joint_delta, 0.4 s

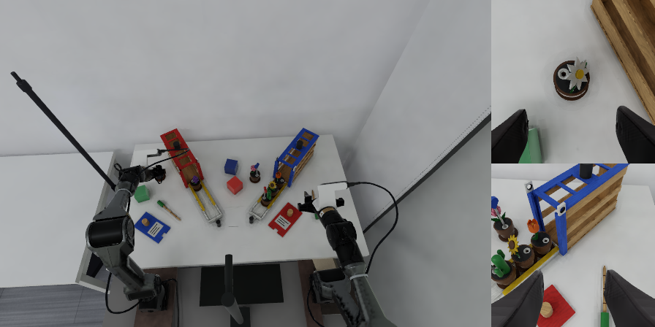R joints 6 43 -33 1 28 -1, 253 -270 227, 82 7 -56, 9 -100 0, 45. L joints 6 99 -66 -5 27 3, 435 347 119, 55 7 -83, 11 -99 -1, 65. Camera -150 -37 1032, 56 -1 -83, -4 -100 -2

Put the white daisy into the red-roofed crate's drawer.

R500500500500500500499 L498528495494479503500
